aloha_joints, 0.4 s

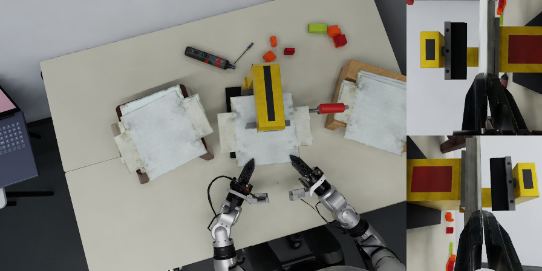R joints -22 -15 22 -12 -70 5 17, 371 -19 152, 88 47 0, 0 0 100, 2. L joints -32 35 -7 14 49 -35 -7, 391 100 152, 76 -65 0, -1 -1 -100, 2. Camera 350 260 1261, 14 -4 -99, -26 -97 0
[-0.554, 0.615, -0.118, 0.243, 0.854, -0.606, -0.116, 0.03, -0.386, -0.261, 0.379, -0.211, -1.230, 0.080, 0.298, 0.03]

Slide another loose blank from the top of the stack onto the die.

[-0.589, 0.628, -0.127, 0.308, 0.863, -0.640, -0.082, 0.30, -0.403, -0.256, 0.383, -0.170, -1.232, 0.069, 0.261, 0.30]
